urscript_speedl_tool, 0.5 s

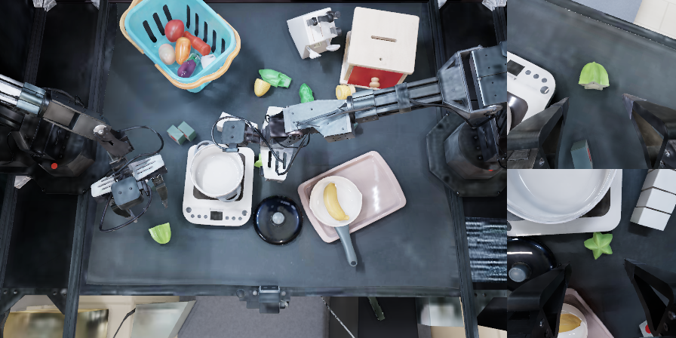R 24 923 285, -19 98 2, 8 0 100, 61. L -231 926 167, 27 76 -58, -90 -1 -44, 61. Camera 1000, -1 96 27, 100 1 0

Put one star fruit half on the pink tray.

speedl(in_tool([-0.001, -0.002, 0.084, 0.00, 0.00, 0.01]), a=5) # right
rq_move(2) # right
speedl(in_tool([0.000, 0.000, 0.000, 0.00, 0.00, 0.00]), a=5) # left
rq_move(0) # left
